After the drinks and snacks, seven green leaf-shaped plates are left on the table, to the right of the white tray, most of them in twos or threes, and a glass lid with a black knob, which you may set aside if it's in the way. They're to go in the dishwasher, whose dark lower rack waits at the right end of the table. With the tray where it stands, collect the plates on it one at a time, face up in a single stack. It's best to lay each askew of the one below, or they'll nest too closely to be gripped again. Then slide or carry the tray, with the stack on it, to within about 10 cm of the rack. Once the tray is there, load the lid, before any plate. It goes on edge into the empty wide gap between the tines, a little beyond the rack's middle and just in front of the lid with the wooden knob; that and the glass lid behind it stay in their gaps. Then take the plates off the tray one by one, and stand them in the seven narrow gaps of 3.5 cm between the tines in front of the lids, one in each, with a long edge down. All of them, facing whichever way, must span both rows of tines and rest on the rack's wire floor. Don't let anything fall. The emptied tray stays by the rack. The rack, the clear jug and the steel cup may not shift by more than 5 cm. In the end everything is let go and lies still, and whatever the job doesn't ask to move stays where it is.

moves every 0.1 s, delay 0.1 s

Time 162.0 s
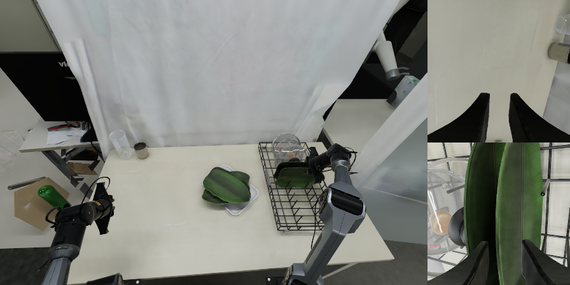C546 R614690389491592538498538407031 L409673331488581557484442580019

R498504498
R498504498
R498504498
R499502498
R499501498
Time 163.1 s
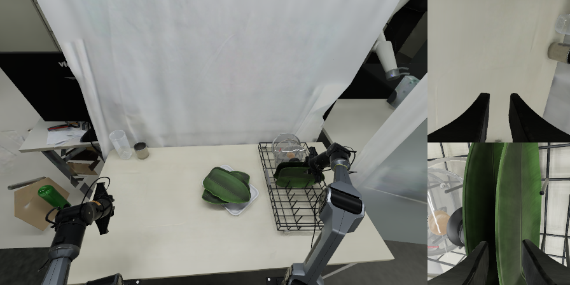C546 R614689389491593536498536407031 L409673331488581557484442580019

R479456485499490490500
R458464478496478482500
R443476474493469477500
R434494472489462475500
R433505473488459475500
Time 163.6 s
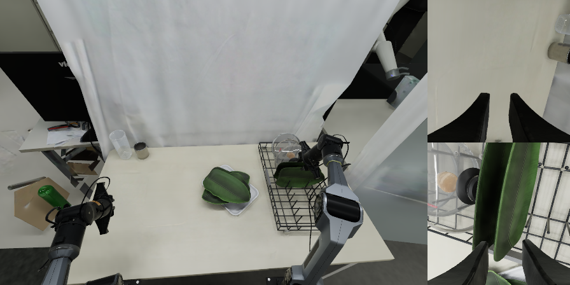C546 R600677382501595531527529408031 L409673331488581557484442580019

R437509475488457476500
R439509476489456477500
R441509477491456477500
R441509478492456477500
R442510479493456478500
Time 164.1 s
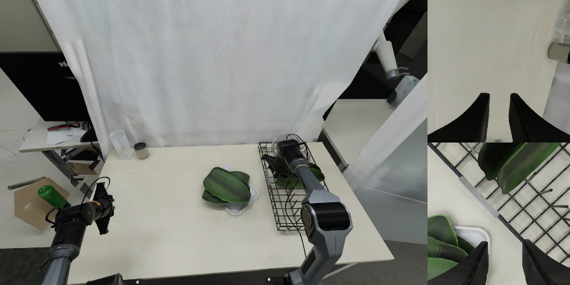C546 R572681372517596521580499440031 L409673331488581557484442580019

R442510481493455478500
R443510482495455478496
R443509483496455478500
R443511485497455478500
R443512487498455478500
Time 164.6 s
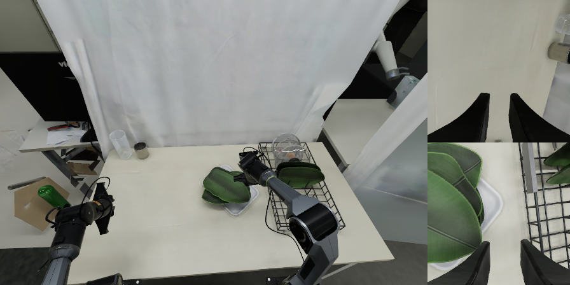C546 R545685363531590530594466505028 L409673331488581557484442580019

R442516487500455477500
R441518488501455477500
R440520490502455477500
R440522491503455476500
R447530496504459477500
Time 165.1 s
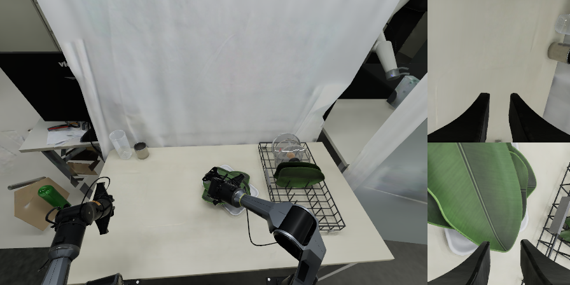C546 R520691357532579552559440554028 L409673331488581557484442580019

R453538500504464479500
R473540506503477486500
R490538511501488493500
R501530510500495498500
R505525509
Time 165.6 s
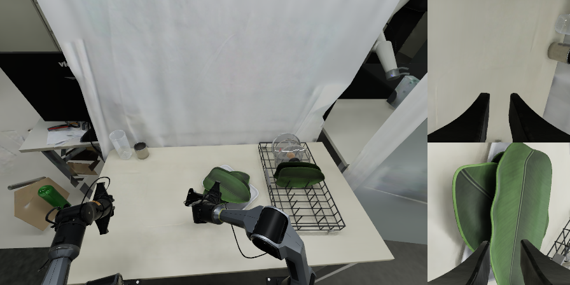C546 R508704358527571564527430566028 L409673331488581557484442580019

R505516506
R504510504
R503505502
R503504501
R503504501
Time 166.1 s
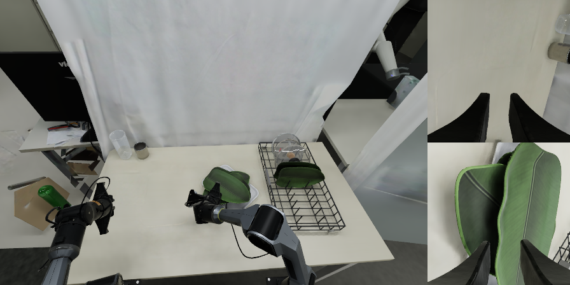C546 R508709360526571565527430566028 L409673331488581557484442580019

R503504501
R503503500
R503502500
hold
hold
hold
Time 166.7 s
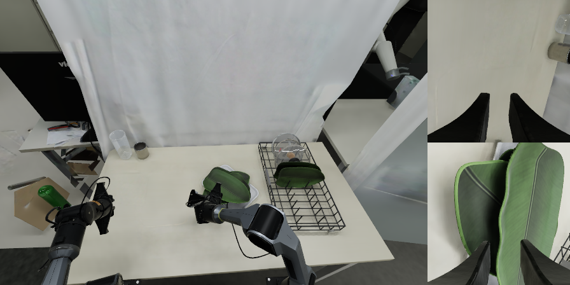C546 R509710360526572564527430567028 L409673331488581557484442580019

hold
R501503501
R502506502
R502510504
R502513505
R503511508
R504507509
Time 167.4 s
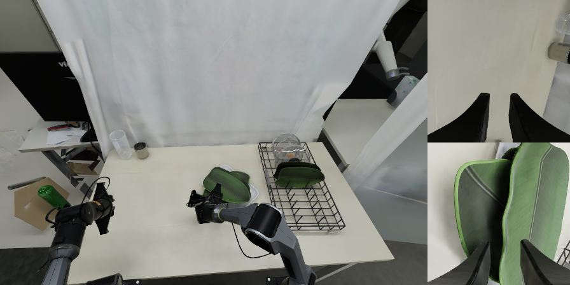C546 R510713361526572565527430567028 L409673331488581557484442580019

R505503511
R505501513
R504500512
R502499511
R499498508
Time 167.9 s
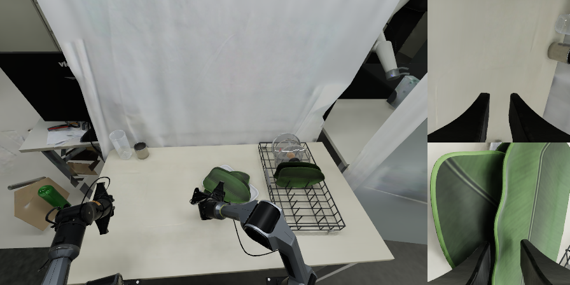C546 R513715365527572564528431566028 L409673331488581557484442580019

R497499506
R497502504501498500472
R497504504501498500472
R497503503501499500486
R497506500499499500494
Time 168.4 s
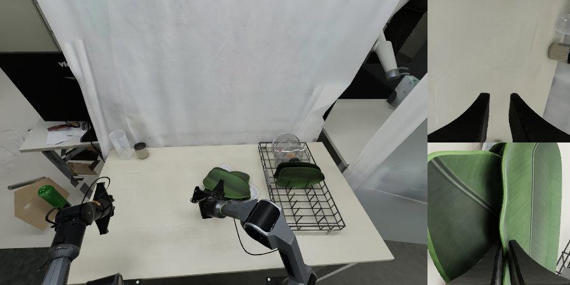C546 R513714368527570566527429565007 L409673331488581557484442580019

R498503498498499500494
R498498498498499500494
R498489500
R499481502
R500469505
R501462506
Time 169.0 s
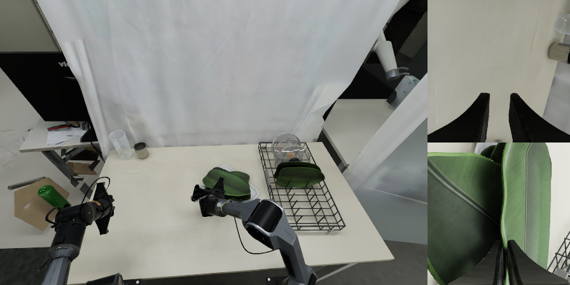C546 R513711369526571566526429566004 L409673331488581557484442580019

R502456504
R501452502
R501453501
R501453501
R502465502
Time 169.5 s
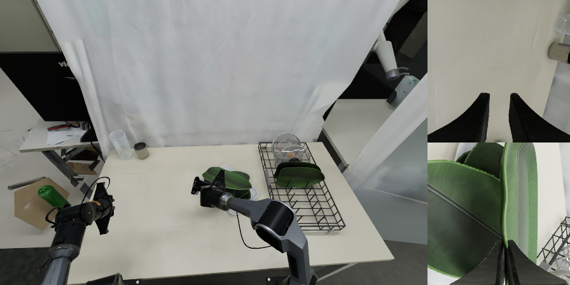C546 R513697369526573564525431568003 L409673331488581557484442580019

R502476501
R501484501
R500487502
R500487502
R500487502
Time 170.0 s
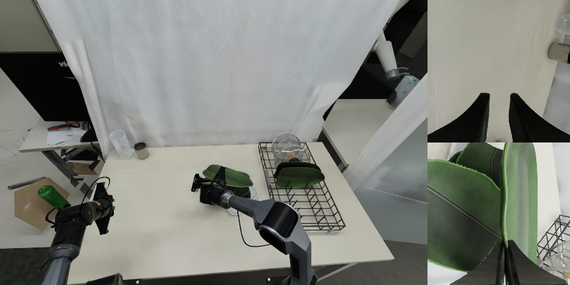C546 R513694369526573564525431568003 L409673331488581557484442580019

R500488502
R500492501
R500496500
hold
hold
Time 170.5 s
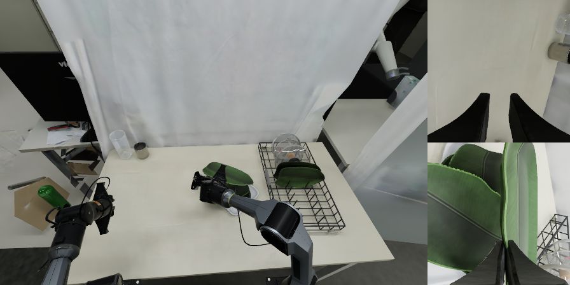C546 R513691370526572565526430567003 L409673331488581557484442580019

hold
R508493499501507505498
R516486497501513511498
R531474495503524520498
R542467493504532526498
R550464492504537529498
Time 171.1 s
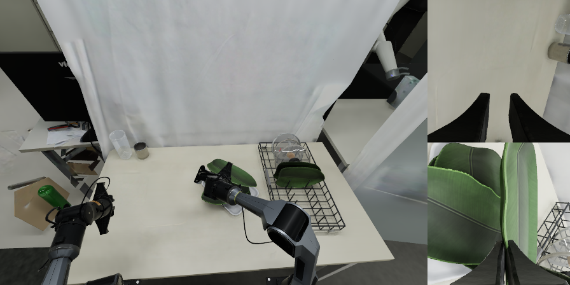C546 R520682369525575562551436557003 L409673331488581557484442580019

R552464491504539530498
R553465491505539530498
R553466492506540529498
R554468494507540529498
R555468496508540529498
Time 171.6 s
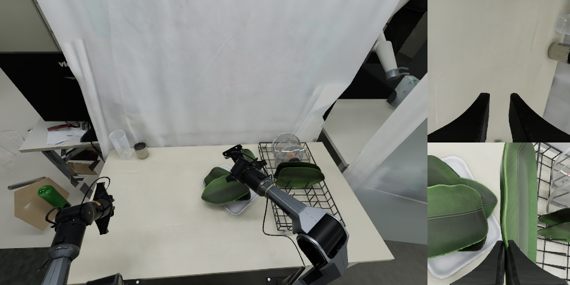C546 R541668367526581553590460516003 L409673331488581557484442580019

R556472499509540529498
R557475502510540528498
R557481504510540528498
R557486505510540528498
R557489506510540528498
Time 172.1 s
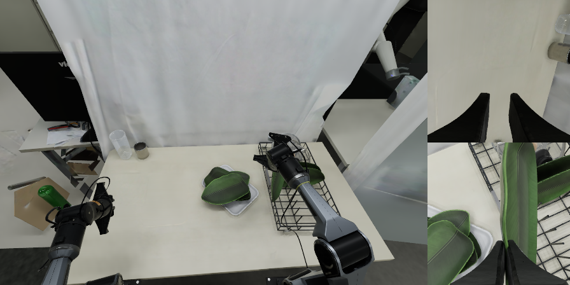C546 R566657367524585547591497458003 L409673331488581557484442580019

R557491507511540527498
R558493508512540527498
R559495510513540527498
R560501513515540527498
R561508517516539527498
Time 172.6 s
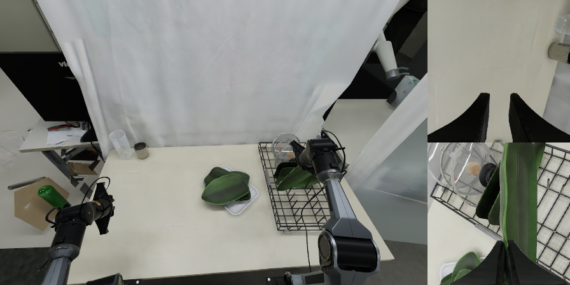C546 R592653367520587545546532417003 L409673331488581557484442580019

R551522521514530523498
R541532524513523518498
R523535521508512510498
R510535517504506505498
R503523512502502502498
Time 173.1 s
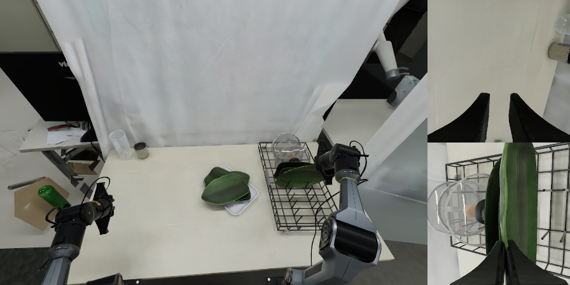C546 R610662372516586549504549413003 L409673331488581557484442580019

R501513509
R500506508
R500505508
R500505508
R500505508
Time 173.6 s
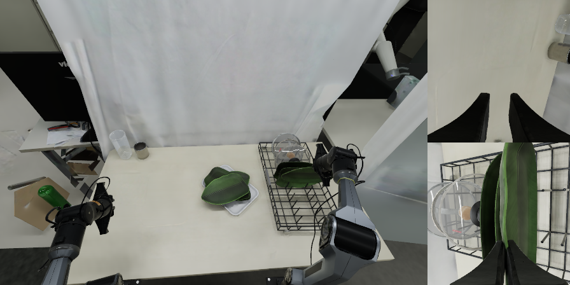C546 R610665373516585549503550413003 L409673331488581557484442580019

R500504506
R499503504
R499502502
hold
hold
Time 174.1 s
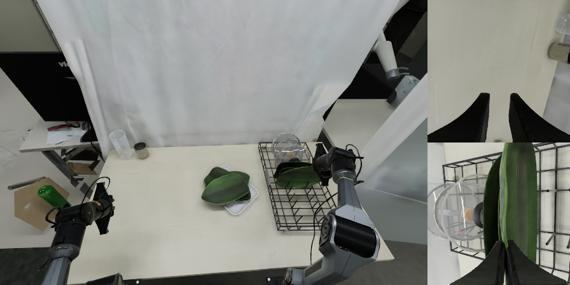C546 R611666374516585550502551414003 L409673331488581557484442580019

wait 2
R499505500
R498511501
R498519502498500500498
R499524503497500500498
R500529505495500500498
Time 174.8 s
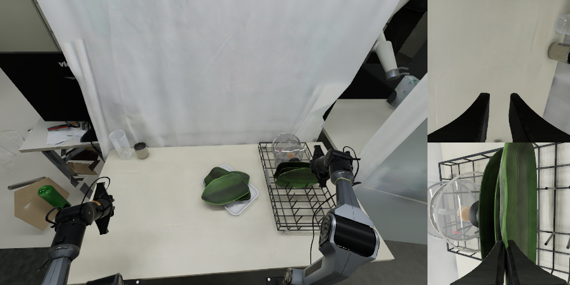C546 R609672375515586549502550413003 L409673331488581557484442580019

R502531506494500499498
R502532507493500499498
R502532507492500498498
R502530506492500498498
R502526506492500498498
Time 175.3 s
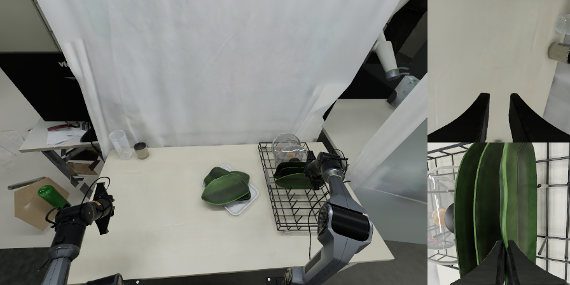C546 R609686377515590540502540408003 L409673331488581557484442580019

R503518506495499499498
R503512505497499499498
R503505503
R503500502
R503499502499500498514
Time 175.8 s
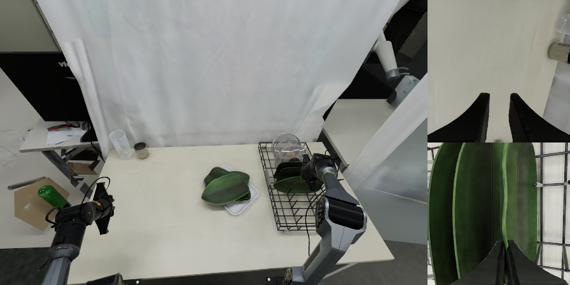C546 R609692378515592536501536407003 L409673331488581557484442580019

R503499501499500498512
R503499502499500498526
R502501501498499499518
R501502500498499500510
R500502498
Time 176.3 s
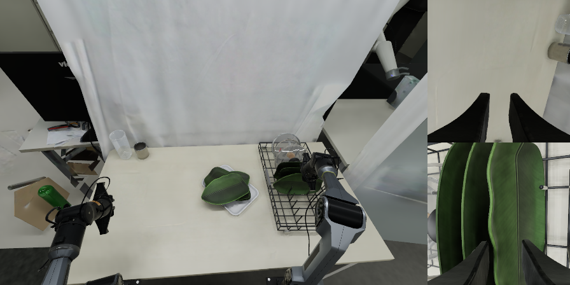C546 R610691380516592537502537407031 L409673331488581557484442580019

R500503497
R500503497
R500503497
R500502497
R500502497
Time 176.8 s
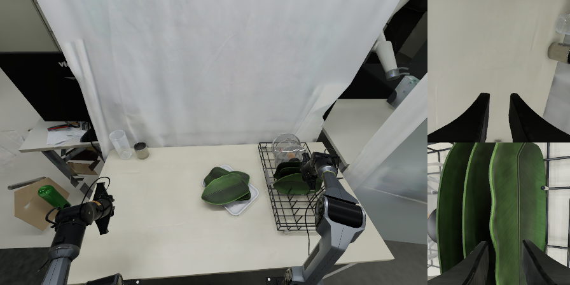C546 R610691380516592536503536407032 L409673331488581557484442580019

R500501498
hold
hold
hold
R500489500
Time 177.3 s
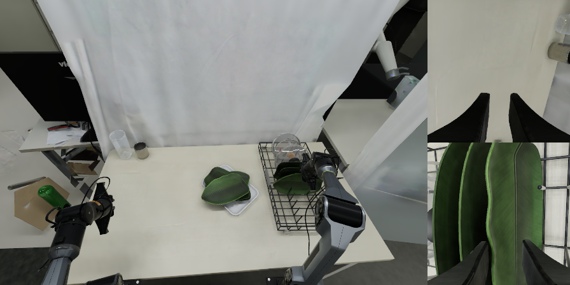C546 R610691379516592535503535406032 L409673331488581557484442580019

R500478500
R493467495499491497500
R485459490498482494500
R474466486498469490500
R466476486497460487500
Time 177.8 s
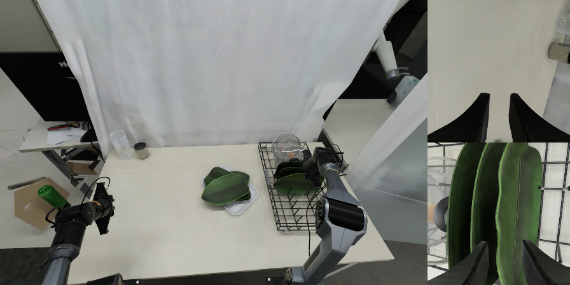C546 R607681377515593535519532407032 L409673331488581557484442580019

R461490485497454486500
R460500484497453485500
R460504485499452485500
R460503488502452484500
R460503490504452483500
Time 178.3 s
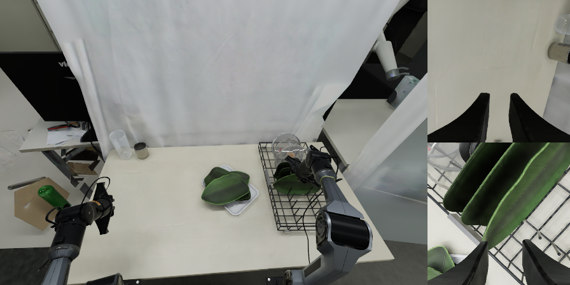C546 R593680371508592537572520434032 L409674331488581557484442580019

R460503490506453483500
R460505490507453483500
R460506491508453482500
R460506491509454482500
R460506491510454481500
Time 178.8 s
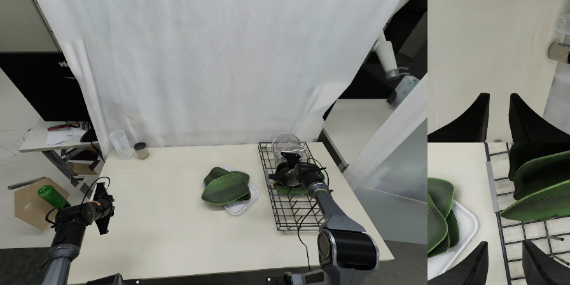C546 R575684365499589545600500502032 L409674331488581557484442580019

R460507491511455481496
R460508492512455480500
R460508492513456480500
R460508492514456480500
R459509491515457480500
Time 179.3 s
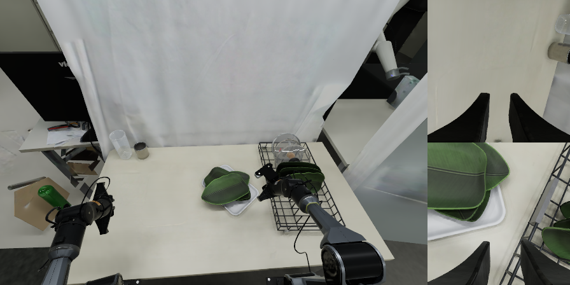C546 R561689360491585552579475555028 L409674331488581557484442580019

R459510491515457479500
R460511492517458479500
R460511492518458479500
R460514493519459478500
R459518493519460477500
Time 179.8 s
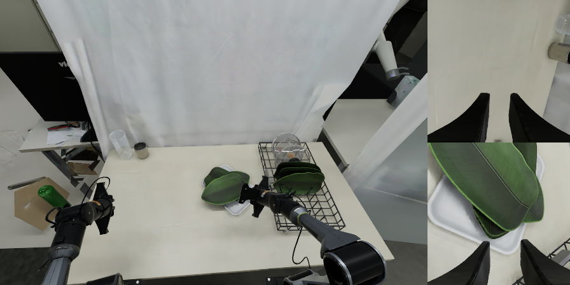C546 R544694356479578559523445581028 L409674331488581557484442580019

R462527496517465478500
R464534499516468479500
R475535506512480486500
R485533511507491493500
R492525511504498498500
